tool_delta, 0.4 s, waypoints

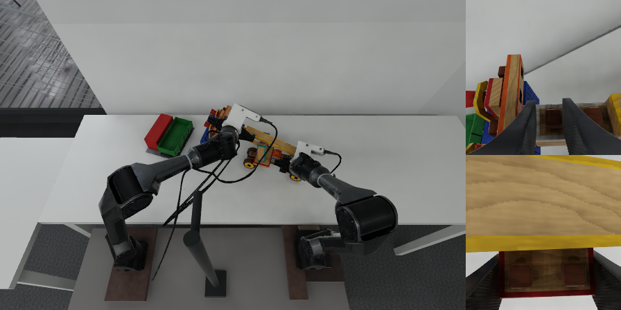R 238 807 459, 15 88 46, 95 -1 -30, 63. L 3 662 561, 11 55 83, 92 27 -30, 20. Camera 889, 0 84 54, 100 0 0

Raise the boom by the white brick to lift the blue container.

R500500500500500500458 L499500472499500501499
